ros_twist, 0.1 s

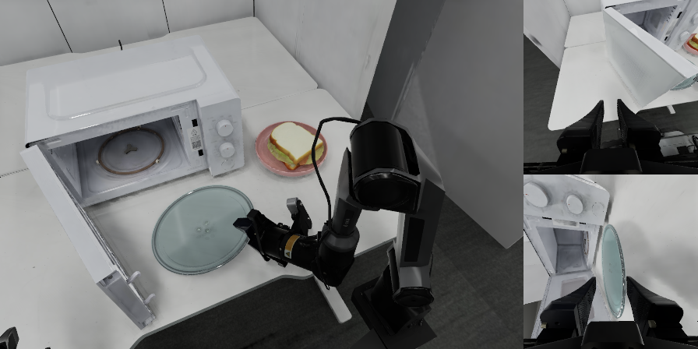R 240 -98 81, 77 45 -45, -36 -29 -89, 50. L 125 292 248, 76 -4 -65, -12 -99 -8, 21. Camera -112 21 727, 58 -26 -77, -40 -92 0

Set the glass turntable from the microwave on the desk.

right_twist: {linear: {x: 0.019, y: 0.011, z: 0.002}, angular: {x: 0.06, y: 0.03, z: -0.07}}
right_gripper: {position: 0.050}
left_twist: {linear: {x: 0.062, y: -0.059, z: -0.023}, angular: {x: 0.12, y: 0.28, z: -0.58}}
left_gripper: {position: 0.000}
